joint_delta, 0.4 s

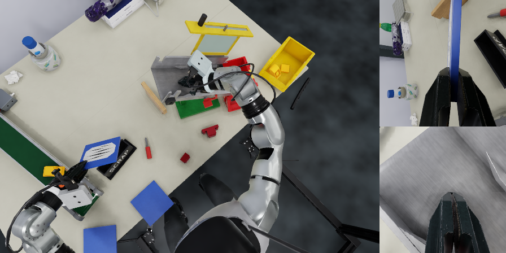R joints -61 -66 19 28 58 56 40, 403 -202 177, 68 54 -50, 49 -84 -24, 0. L joints -61 62 -20 26 -15 -33 -75, 351 149 207, 40 -75 -53, -62 20 -76, 6. Camera 136 -33 823, 21 -16 -96, -60 -80 0

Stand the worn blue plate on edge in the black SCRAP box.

L515575460321439818520494
